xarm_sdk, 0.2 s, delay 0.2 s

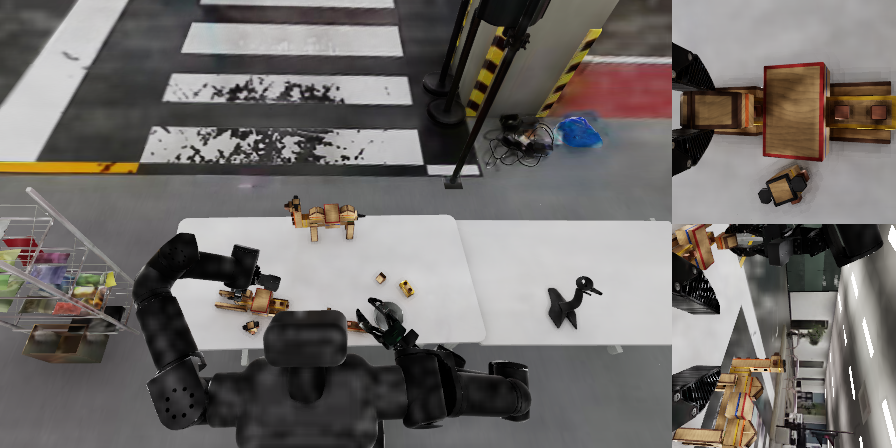R 314 -171 247, 77 64 -1, 64 -77 1, 47. L 426 284 129, 5 25 -97, -98 19 0, 31. Camera -94 -38 1429, 53 -4 -85, -4 -100 2
right.set_servo_cartesian([314.5, -171.5, 247.0, 127.5, -89.2, 92.1])
right.set_gripper_position(416)
left.set_servo_cartesian([425.8, 284.2, 128.9, -180.0, 14.7, -100.8])
left.set_gripper_position(271)

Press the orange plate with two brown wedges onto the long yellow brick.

right.set_servo_cartesian([314.4, -171.4, 247.1, 127.0, -89.1, 92.5])
right.set_gripper_position(421)
left.set_servo_cartesian([426.0, 285.0, 122.5, -180.0, 14.8, -100.8])
left.set_gripper_position(142)
